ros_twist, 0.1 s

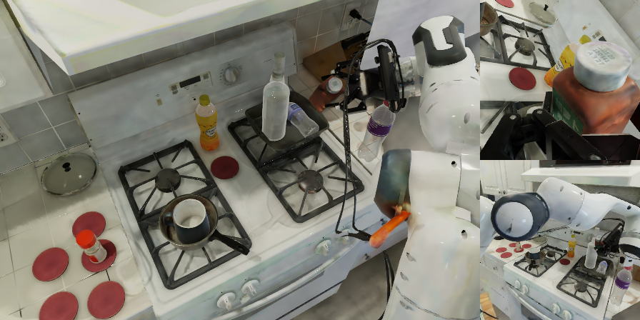R 697 -106 283, 27 89 -37, 85 -4 52, 71. Camera -4 260 959, 60 -11 -79, -18 -98 0

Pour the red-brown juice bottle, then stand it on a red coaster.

twist: {linear: {x: -0.046, y: 0.138, z: -0.024}, angular: {x: -0.08, y: -0.19, z: 0.12}}
gripper: {position: 0.031}
